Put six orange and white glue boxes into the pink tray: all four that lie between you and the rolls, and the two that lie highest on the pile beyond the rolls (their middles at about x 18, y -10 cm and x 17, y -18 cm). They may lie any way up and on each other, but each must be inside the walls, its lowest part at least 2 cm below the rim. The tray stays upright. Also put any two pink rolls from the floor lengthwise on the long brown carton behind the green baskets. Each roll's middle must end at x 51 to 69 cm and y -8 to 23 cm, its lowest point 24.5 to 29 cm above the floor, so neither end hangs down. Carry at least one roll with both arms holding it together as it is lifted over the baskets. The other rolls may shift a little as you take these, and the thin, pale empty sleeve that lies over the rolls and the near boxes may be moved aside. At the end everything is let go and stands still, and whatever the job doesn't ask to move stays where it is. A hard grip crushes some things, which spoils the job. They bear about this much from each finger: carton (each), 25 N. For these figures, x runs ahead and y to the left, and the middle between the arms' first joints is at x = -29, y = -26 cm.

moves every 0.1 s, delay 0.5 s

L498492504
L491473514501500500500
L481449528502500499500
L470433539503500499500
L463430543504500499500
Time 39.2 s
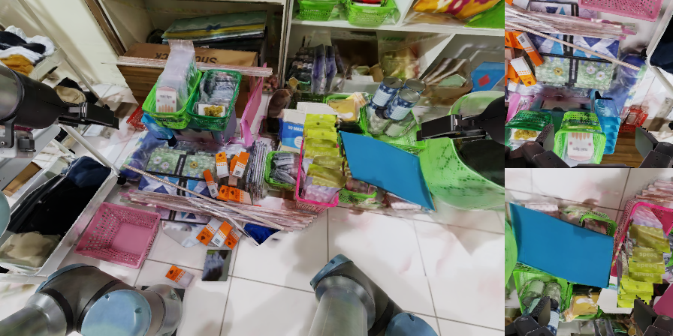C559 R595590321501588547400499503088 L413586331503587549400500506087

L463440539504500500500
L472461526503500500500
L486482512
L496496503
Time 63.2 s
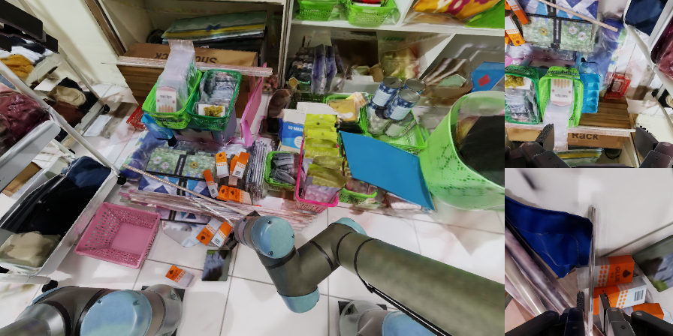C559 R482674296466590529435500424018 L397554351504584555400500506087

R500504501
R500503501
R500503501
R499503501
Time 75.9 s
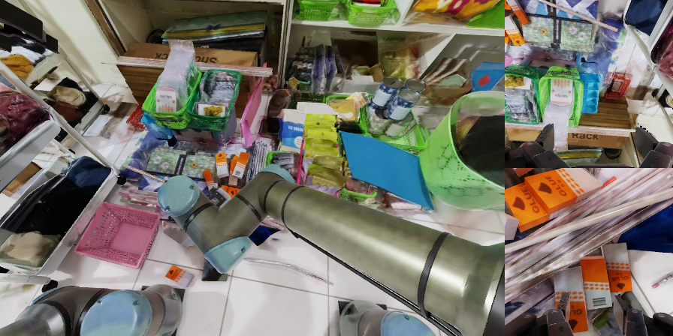C559 R466669293503600505574501433050 L397554351504584555400500506087

hold
R500505500
R500510501
R499515502
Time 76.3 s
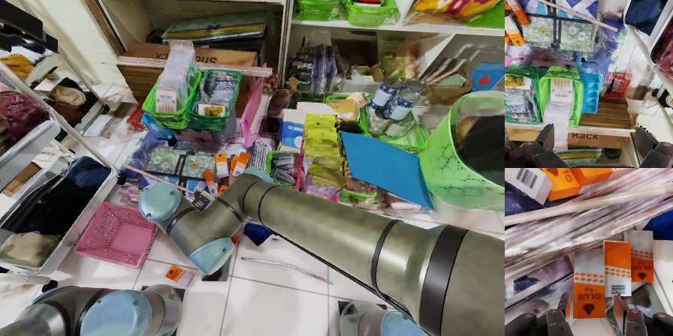C559 R457672292504600506582500442050 L397554351504584555400500506087

R500516502
R500515502
R501514501
R501511501
R501509501
R501506501
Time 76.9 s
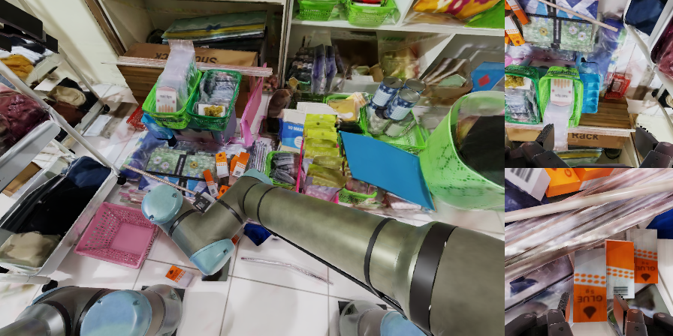C559 R457676292503600506582501442050 L397554351504584555400500506087

R501506501
R501504501
R501503501
R500501500500499499490
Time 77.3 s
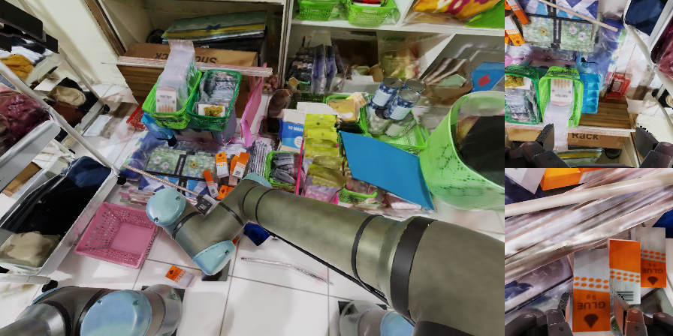C559 R457680293503600506582501442050 L397554351504584555400500506087

R500501500500499499490
R500500500500500500490
hold
hold
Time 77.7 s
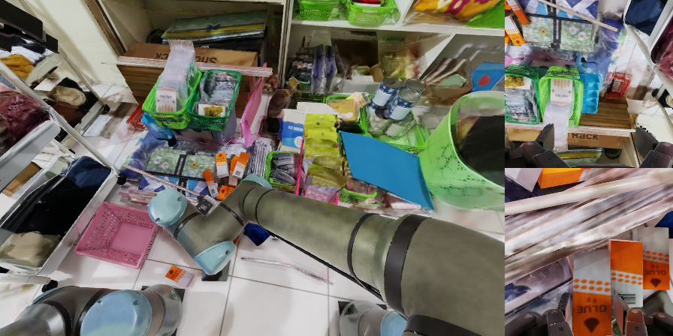C559 R457681293504600506582501442050 L397554351504584555400500506087

hold
hold
hold
hold
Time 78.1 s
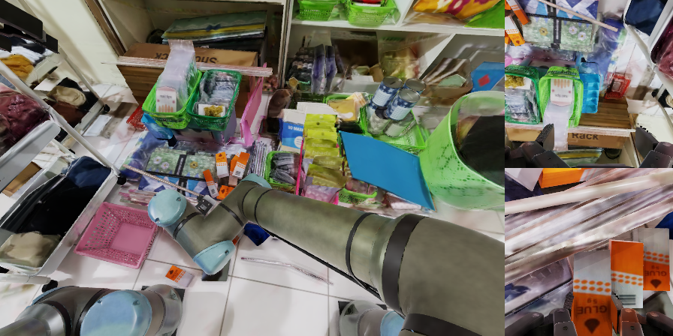C559 R457682293504600506582500443040 L397554351504584555400500506087

hold
R499495499
R499490497
R498486495
R497486493
R497486493
R497486494
R496485497
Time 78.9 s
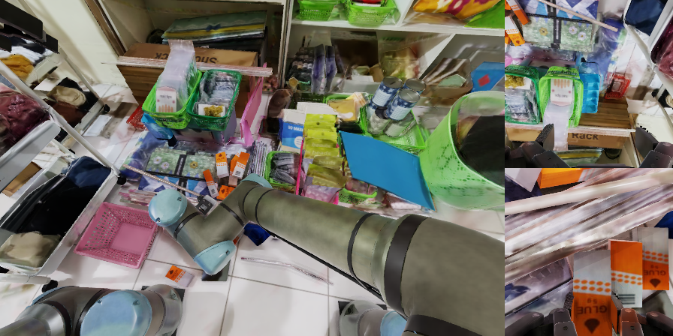C559 R457681293504600506582500443040 L397554351504584555400500506087

R495485498
R494484499
R495484499
R495484499
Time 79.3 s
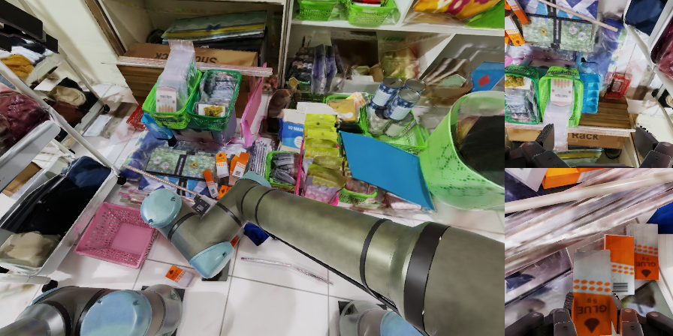C559 R456676291504600506582500443040 L397554351504584555400500506087

R495484498
R495484498
R496487498
R498493499
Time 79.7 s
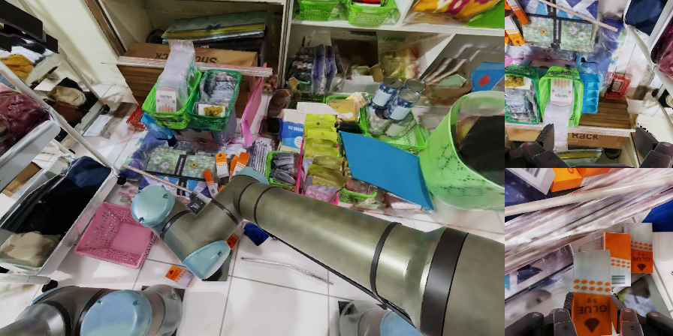C559 R454670290504600506582500443040 L397554351504584555400500506087

R499498500
hold
hold
R496499501500499500500
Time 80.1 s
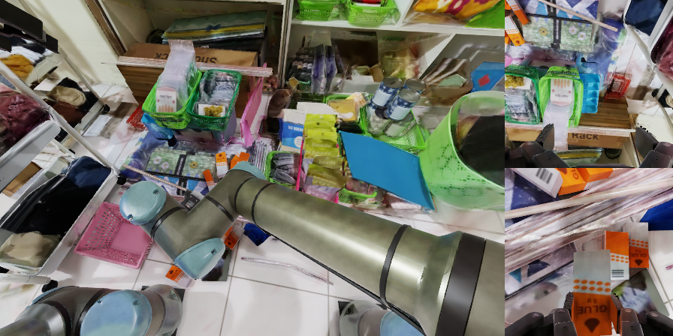C559 R453664289504600506582500443040 L397554351504584555400500506087

R485497504500497499500
R470495508500495499500
R455493511500493499500
R443492511501491499500
R433492510501489499500
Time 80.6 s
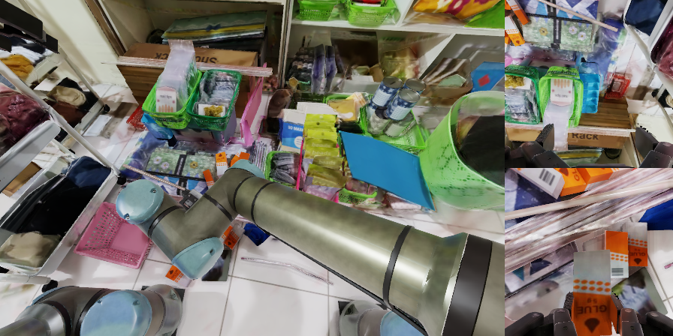C559 R452663289504600506582500443040 L397554351504584555400500506087

R427494507501488499500
R424496503500488499500
R425499498501488499500
R428502493501488499500
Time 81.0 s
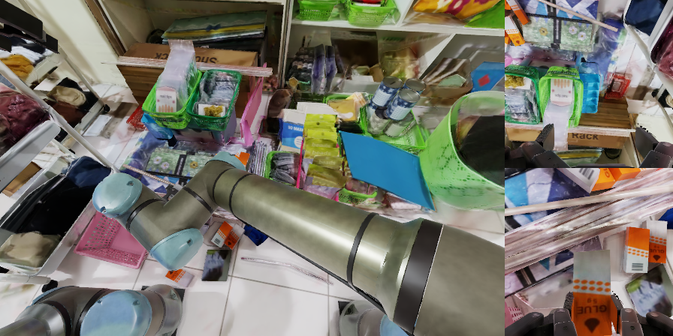C559 R443661292504600506585500447040 L397554351504584555400500506087

R435504490501489499500
R443505487501490498500
R454506487501491499500
R466507488500493499500
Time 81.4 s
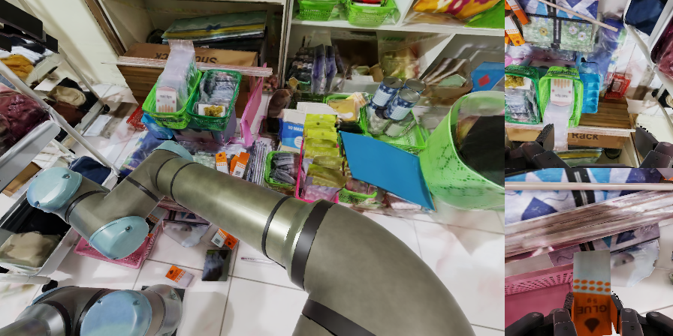C559 R414658295504600508592500461040 L397554351504584555400500506087

R479506492500496499500
R491504496
R498502499
R500502500
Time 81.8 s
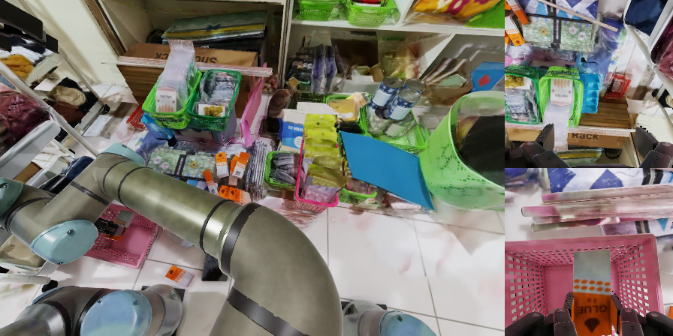C559 R391658291504599511596499474040 L397554351504584555400500506087

hold
hold
R501502500
hold
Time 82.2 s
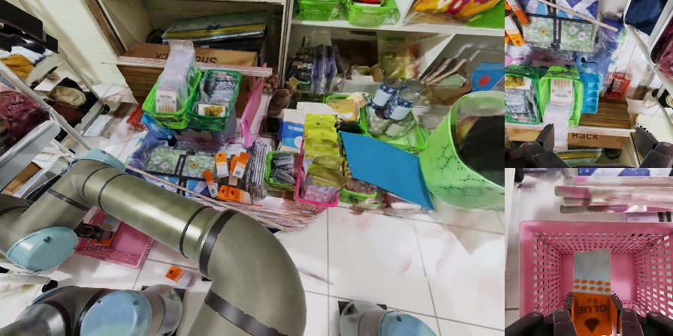C559 R384660288504599511598498478040 L397554351504584555400500506087

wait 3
R499506500
R499512500500499501500
R498517500
R499518500
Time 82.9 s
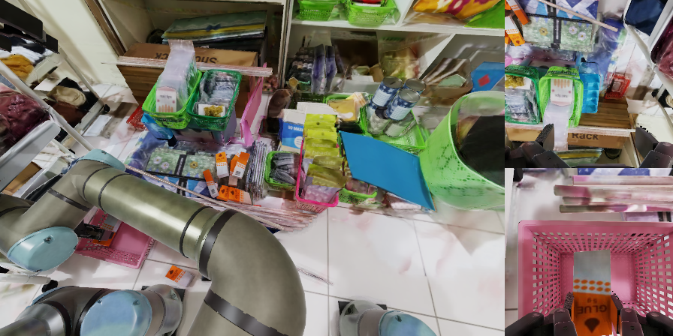C559 R384660288504599511598498478040 L397554351504584555400500506087

R498516501
R499515500499499501500
R499514500
R500515500
R500516501
R501518500
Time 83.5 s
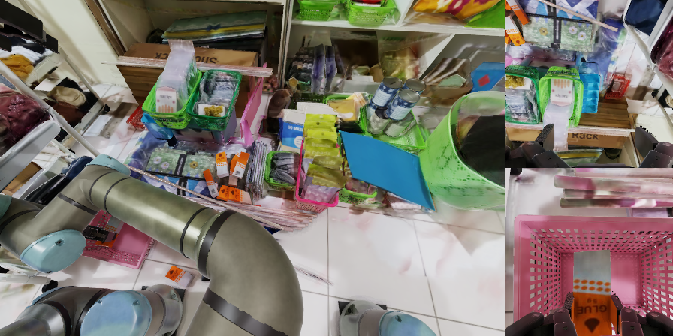C559 R383665289503599511598499479040 L397554351504584555400500506087

R500517500
R500517500
R500517500
R501514500
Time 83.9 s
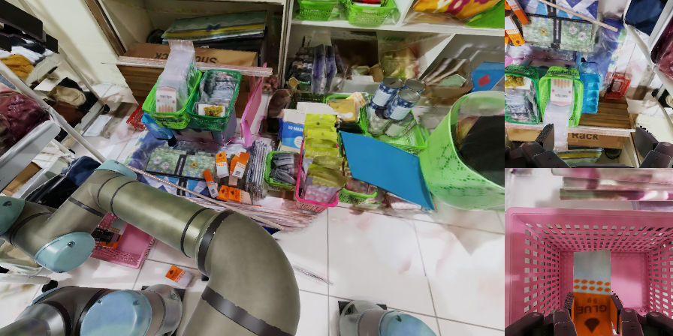C559 R383671288502599510598500480040 L397554351504584555400500506087

R500513500
R500514500
R500513500
R501511500
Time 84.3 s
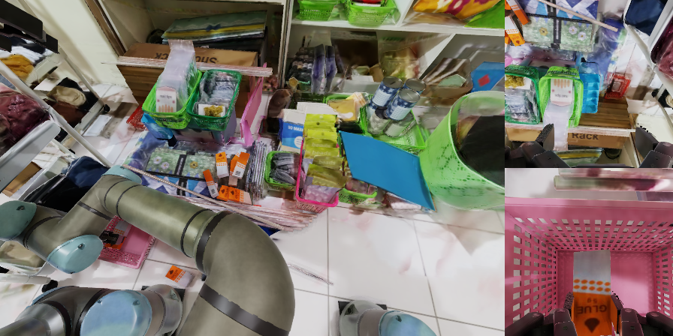C559 R383677289502599510598500480040 L397554351504584555400500506087

R500505500500500499512
R500503500500500499512
R500500500500500500512
hold
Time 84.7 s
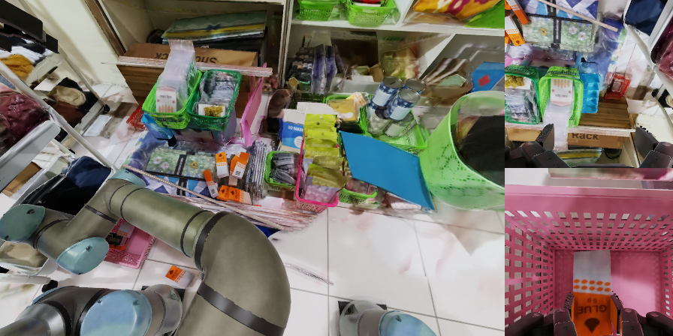C559 R383681289502599510598500480040 L397554351504584555400500506087

hold
R499497501
R499498501
hold
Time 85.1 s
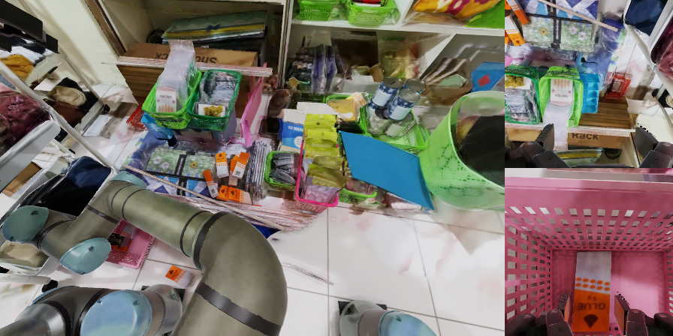C559 R383684289503599510598499480052 L397554351504584555400500506087

hold
hold
R500494500
R501488500
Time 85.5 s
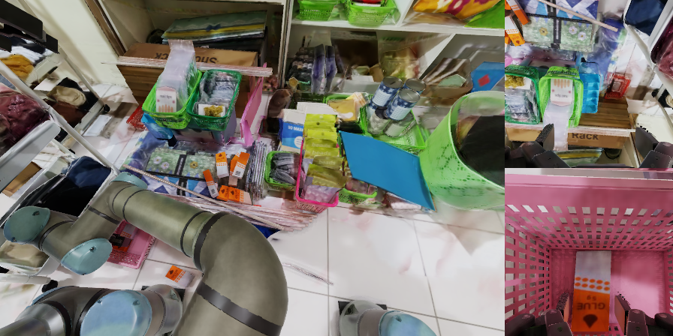C559 R383684288503599510598499480052 L397554351504584555400500506087

R501483500
R500485500
R500486500
R501486500
R502484499500500500493
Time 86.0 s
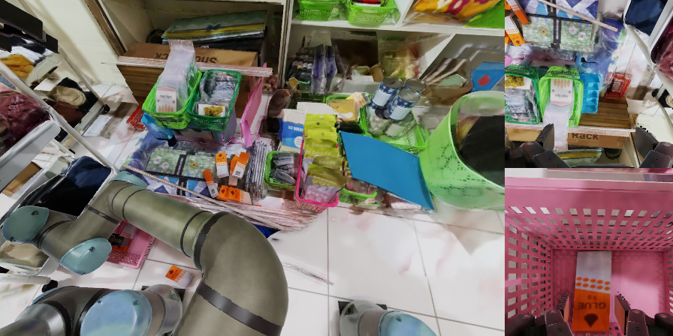C559 R383683289502599510598500480052 L397554351504584555400500506087

R503484499500500500493
R504484499500500500493
R504484500
R505485500
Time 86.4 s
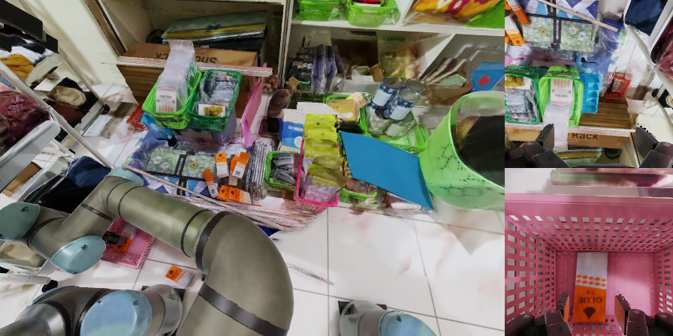C559 R383677289502599510598500480052 L397554351504584555400500506087

R505485499
R505484499
R505485499
R505485499
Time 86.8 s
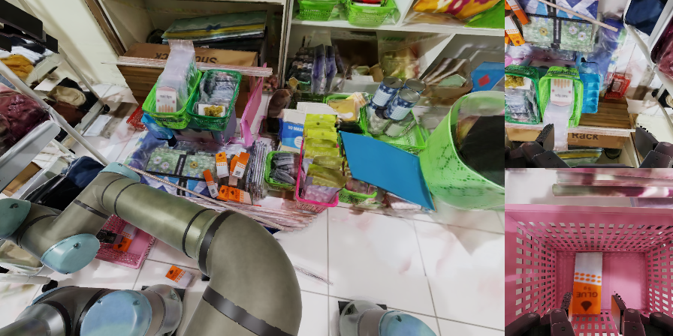C559 R384671288502599510598500480045 L397554351504584555400500506087

R504489499
R504488499
R504487500
R505484499
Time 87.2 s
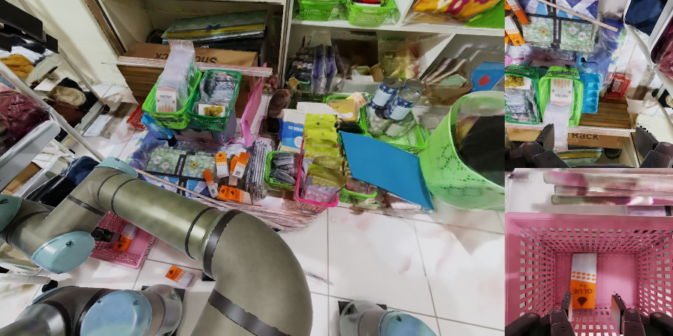C559 R386666288502599510598500480045 L397554351504584555400500506087

R505485499
R504484499
R504487500
R502492500
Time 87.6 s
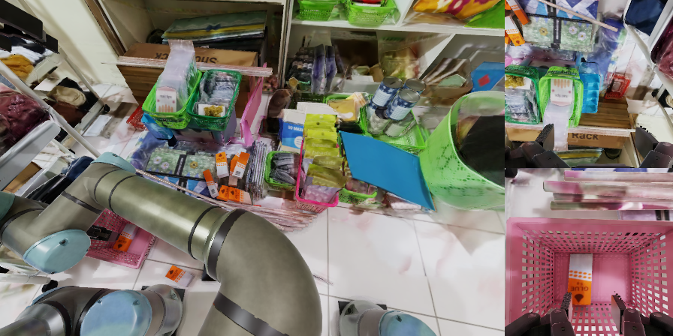C559 R387661288502599510598500480045 L397554351504584555400500506087

R501497500
hold
hold
hold
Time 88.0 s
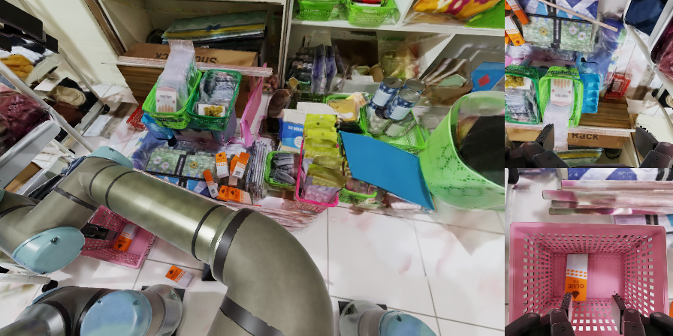C559 R389655287502599510598500480045 L397554351504584555400500506087

R503501501
R511503506500502500500
R524506512501504499500
R538508518501506499500
R551511520501508499500
R562513521501509500500
R571516518501510499500
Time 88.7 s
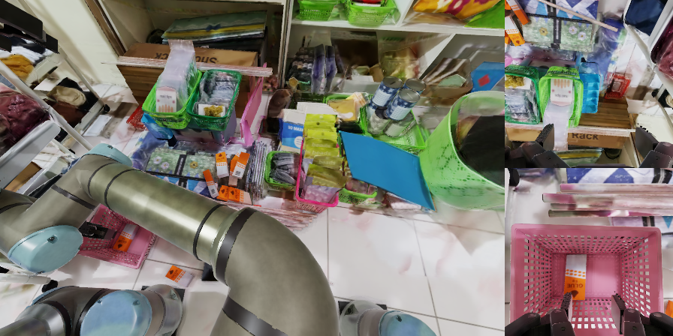C559 R390654288502599510598500480045 L397554351504584555400500506087

R578518515501510499500
R583521509501511499500
R584522503501511499500
R583522497501511499500
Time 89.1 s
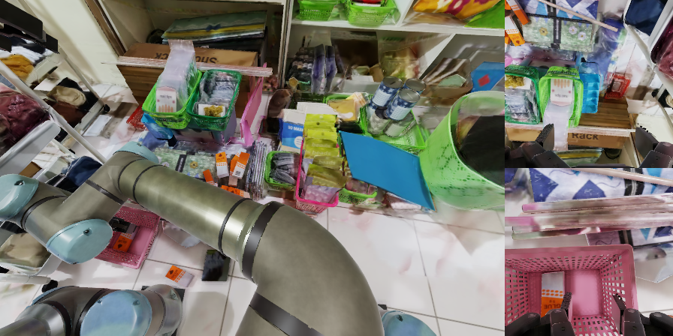C559 R404657294504599511596499472045 L397554351504584555400500506087

R578521493501510499500
R570520490501509500500
R558517489501507499500
R544514490500505499500
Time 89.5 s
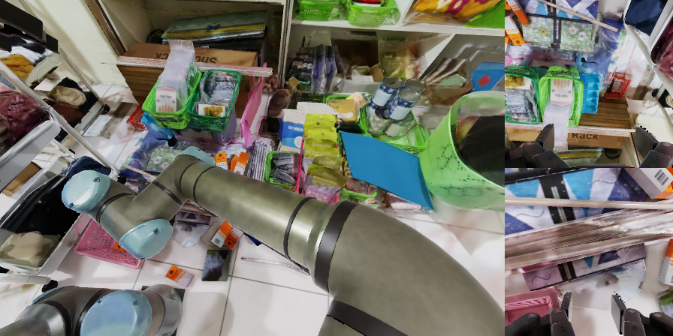C559 R429663298506599511592499462045 L397554351504584555400500506087

R528509493500503499500
R513504497
R503501499
hold
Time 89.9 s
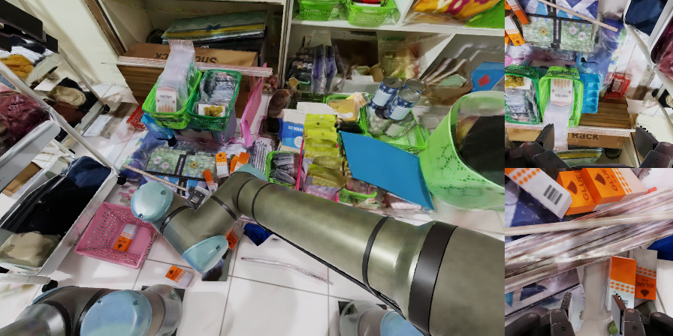C559 R457671296509599512587498450045 L397554351504584555400500506087

hold
hold
R501506501
R501511501
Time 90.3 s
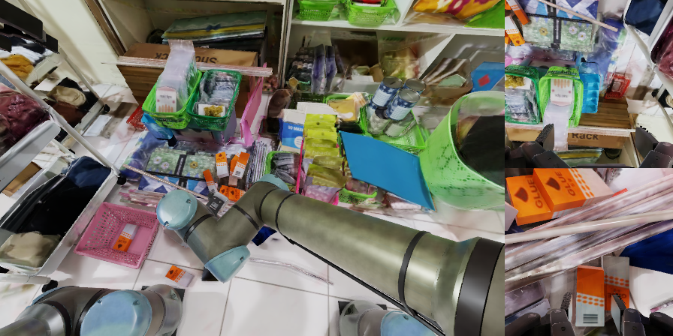C559 R469674294510599511584498446045 L397554351504584555400500506087

R502516501
R502517501
R503516501
R502515501
R502511501
R502509501
